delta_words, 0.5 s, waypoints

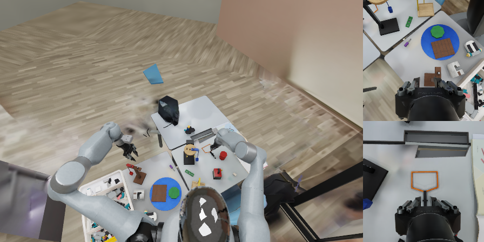R 274 1225 702, -9 98 17, 88 0 48, 24. L -295 1027 521, 28 96 -7, -25 0 -97, 37. Camera 1292, 1 77 64, 100 -1 0

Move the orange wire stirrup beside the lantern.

R left 1 down 36 away 3 tipnear 1 ccw 1 close 1 L tipaway 0 open 1
